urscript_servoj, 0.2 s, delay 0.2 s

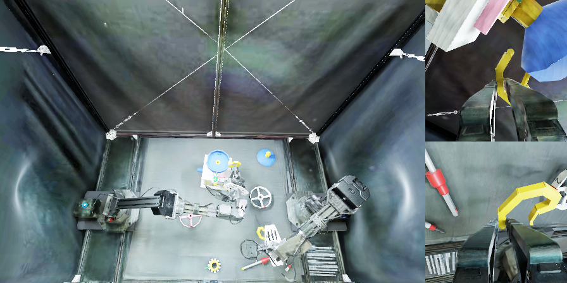R joints 38 -3 26 -9 79 32, -141 -241 128, 26 -8 -96, 95 18 24, 8. L joints -4 55 -44 80 96 128, 165 -96 190, 99 5 -13, 7 63 77, 7. Camera -230 48 1236, 46 -3 -89, 0 -100 3
servoj([0.6622, -0.0605, 0.4553, -0.1495, 1.3864, 0.5511]) # right
rq_move(223) # right
servoj([-0.0772, 0.9545, -0.7599, 1.3941, 1.6734, 2.2353]) # left
rq_move(225) # left

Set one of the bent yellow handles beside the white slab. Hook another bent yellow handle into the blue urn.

rq_move(255) # right
servoj([-0.0773, 0.9521, -0.7800, 1.3923, 1.6677, 2.1952]) # left
rq_move(255) # left
